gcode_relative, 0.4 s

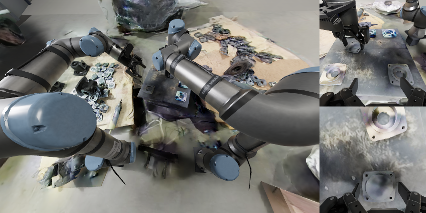R 600 -66 12, 1 0 -100, 87 -49 1, 80. L 543 128 82, -16 -73 -67, -98 21 0, 88. Camera 96 -23 567, 38 5 -93, 5 -100 -3

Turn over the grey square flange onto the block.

T1 G91 G1 X0.3 Y0.4 Z-0.2 A0.1 B-0.1 C0.1 S53.3
